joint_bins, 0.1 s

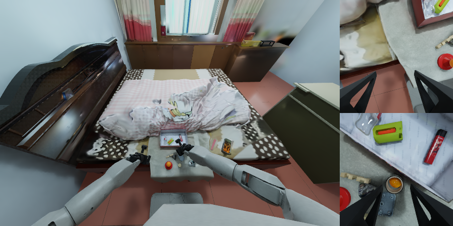R joints -27 -26 72 69 -52 -34 -13, 509 -37 43, 34 24 -91, 59 -81 0, 62. L joints -3 48 -38 -95 58 39 -20, 417 285 106, 36 -10 -93, -26 -97 0, 89. Torso joints -297. Base. Camera 160 58 991, 66 0 -75, 0 -100 -1

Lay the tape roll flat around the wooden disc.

128 128 128 127 129 129 128 179 128 128 128 128 128 128 128 255 128 128 128 128
